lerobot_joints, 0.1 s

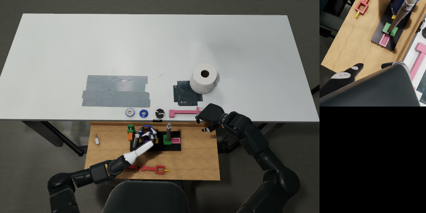R joints -60 -54 41 -1 -17 -13 48, 464 -196 175, -18 33 -93, 87 49 1, 29, tips -17 89 194, -10 133 186, -19 101 133, -40 110 125, -61 122 120. L joints -40 35 -68 -9 151 12 -15, 465 43 130, 97 7 -22, 7 -100 -1, 21, tips 61 99 162, 52 154 157, 50 112 118, 72 114 107, 94 120 97. Camera 77 -37 1145, 44 2 -90, 5 -100 0
{"right_j1.pos": -59.7, "right_j2.pos": -54.1, "right_j3.pos": 41.5, "right_j4.pos": -0.5, "right_j5.pos": -17.3, "right_j6.pos": -13.5, "right_j7.pos": 47.8, "right_grip.pos": 30, "right_thumb_x.pos": -17.0, "right_thumb_y.pos": 88.8, "right_thumb_z.pos": 193.9, "right_index_x.pos": -9.8, "right_index_y.pos": 133.2, "right_index_z.pos": 186.5, "right_middle_x.pos": -18.6, "right_middle_y.pos": 100.6, "right_middle_z.pos": 133.4, "right_ring_x.pos": -40.0, "right_ring_y.pos": 109.8, "right_ring_z.pos": 125.4, "right_little_x.pos": -60.8, "right_little_y.pos": 122.2, "right_little_z.pos": 120.1, "left_j1.pos": -40.0, "left_j2.pos": 34.7, "left_j3.pos": -68.1, "left_j4.pos": -9.2, "left_j5.pos": 151.5, "left_j6.pos": 11.7, "left_j7.pos": -14.9, "left_grip.pos": 21, "left_thumb_x.pos": 60.7, "left_thumb_y.pos": 98.9, "left_thumb_z.pos": 162.1, "left_index_x.pos": 52.3, "left_index_y.pos": 154.1, "left_index_z.pos": 156.7, "left_middle_x.pos": 50.3, "left_middle_y.pos": 112.0, "left_middle_z.pos": 117.9, "left_ring_x.pos": 71.8, "left_ring_y.pos": 114.1, "left_ring_z.pos": 107.0, "left_little_x.pos": 94.1, "left_little_y.pos": 119.6, "left_little_z.pos": 96.7}

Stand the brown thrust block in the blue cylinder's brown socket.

{"right_j1.pos": -59.7, "right_j2.pos": -54.1, "right_j3.pos": 41.5, "right_j4.pos": -0.5, "right_j5.pos": -17.3, "right_j6.pos": -13.5, "right_j7.pos": 47.8, "right_grip.pos": 35, "right_thumb_x.pos": -17.0, "right_thumb_y.pos": 89.1, "right_thumb_z.pos": 193.8, "right_index_x.pos": -9.9, "right_index_y.pos": 132.5, "right_index_z.pos": 186.2, "right_middle_x.pos": -18.6, "right_middle_y.pos": 100.6, "right_middle_z.pos": 133.4, "right_ring_x.pos": -40.0, "right_ring_y.pos": 109.8, "right_ring_z.pos": 125.4, "right_little_x.pos": -60.8, "right_little_y.pos": 122.2, "right_little_z.pos": 120.1, "left_j1.pos": -39.9, "left_j2.pos": 34.8, "left_j3.pos": -68.4, "left_j4.pos": -8.7, "left_j5.pos": 151.2, "left_j6.pos": 12.1, "left_j7.pos": -14.0, "left_grip.pos": 0, "left_thumb_x.pos": 60.7, "left_thumb_y.pos": 98.8, "left_thumb_z.pos": 162.1, "left_index_x.pos": 52.3, "left_index_y.pos": 153.9, "left_index_z.pos": 156.6, "left_middle_x.pos": 50.3, "left_middle_y.pos": 112.0, "left_middle_z.pos": 117.8, "left_ring_x.pos": 71.7, "left_ring_y.pos": 114.1, "left_ring_z.pos": 106.9, "left_little_x.pos": 94.1, "left_little_y.pos": 119.6, "left_little_z.pos": 96.7}
